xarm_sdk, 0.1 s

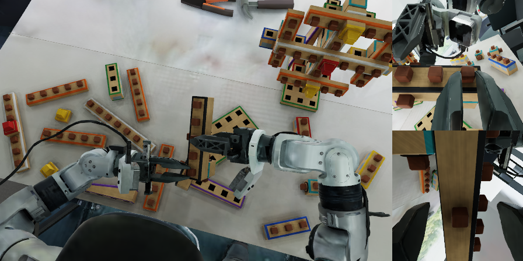R 279 -4 176, 8 91 -40, -49 39 78, 66. L 214 21 154, 10 -99 9, -86 -13 -49, 13. Camera 90 -33 687, 37 9 -92, 24 -97 0
right.set_servo_cartesian([278.7, -4.5, 176.3, 117.3, 28.4, -171.2])
right.set_gripper_position(686)
left.set_servo_cartesian([214.2, 20.9, 154.2, -80.0, -60.3, 177.3])
left.set_gripper_position(136)

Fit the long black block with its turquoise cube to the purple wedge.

right.set_servo_cartesian([281.4, 2.3, 172.1, 117.8, 28.7, -171.2])
right.set_gripper_position(694)
left.set_servo_cartesian([214.2, 20.8, 154.5, -80.0, -60.3, 177.3])
left.set_gripper_position(0)
